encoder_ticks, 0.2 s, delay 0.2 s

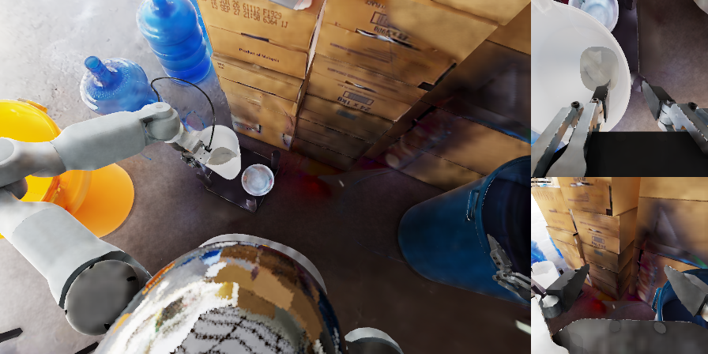R joints -121 55 121 120 64 -35 -58, 294 -452 720, 88 37 -28, 38 -92 -2, 92. L joints 159 20 -102 -100 -7 9 56, 383 309 299, 0 -18 -98, -95 30 -6, 42. Camera 132 -2 1228, 27 7 -96, 27 -96 0
671,2672,3425,3417,2776,1646,1394,92,3853,2272,892,907,1966,2153,2690,42

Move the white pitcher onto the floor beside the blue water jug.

671,2672,3425,3417,2776,1646,1394,92,3824,2314,990,933,1941,2152,2614,42
